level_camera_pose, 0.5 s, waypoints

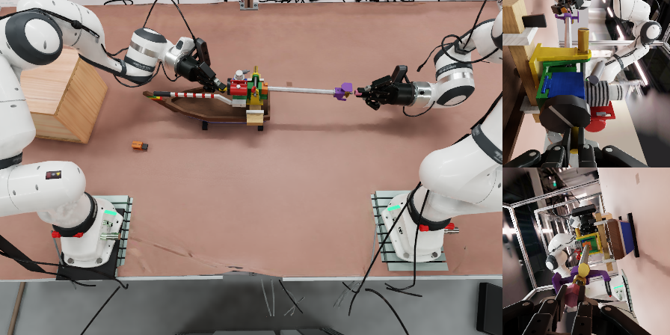R 373 871 626, -100 -7 -1, -7 95 -29, 17. L -100 851 631, 80 -4 -60, -3 -100 4, 12. Camera 1027, 0 93 37, 100 0 0
R593718406400493499493595471017 L475713408580496440497400504012

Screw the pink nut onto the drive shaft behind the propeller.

R592718406400493500493595471000 L475713408580496440497400504000
